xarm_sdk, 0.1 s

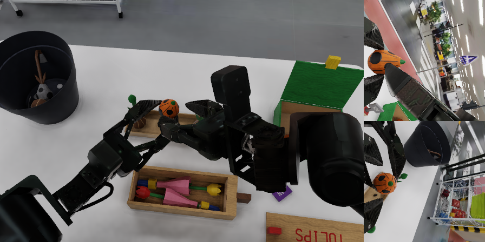R 448 17 248, 54 61 -58, 63 -75 -20, 57. L 462 36 224, 81 -57 -13, -58 -77 -27, 43. Camera 151 -25 831, 43 4 -90, 10 -100 0
right.set_servo_cartesian([448.3, 16.9, 248.4, -160.8, -52.3, 24.4])
right.set_gripper_position(517)
left.set_servo_cartesian([461.5, 36.4, 224.1, -115.7, -72.6, -100.2])
left.set_gripper_position(388)

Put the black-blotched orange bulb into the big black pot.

right.set_servo_cartesian([442.4, -24.5, 261.8, -170.1, -50.1, 38.7])
right.set_gripper_position(522)
left.set_servo_cartesian([462.3, 39.6, 223.9, -115.8, -72.5, -99.7])
left.set_gripper_position(2)
